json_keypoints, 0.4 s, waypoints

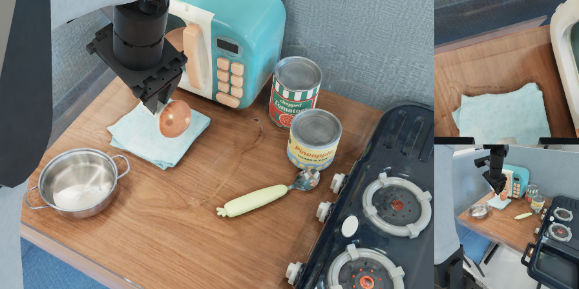R 402 108 64, 16 29 -94, 96 -29 7, 11. Camera 44 -185 588, 52 29 -80, 49 -87 0
{"arm": {"points": [383.3, 73.2, 176.8, 387.4, 112.8, 62.6, 416.9, 103.9, 64.7]}}

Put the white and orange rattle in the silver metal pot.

{"arm": {"points": [328.9, 99.8, 195.0, 357.4, 129.5, 81.6, 373.9, 110.1, 83.5]}}
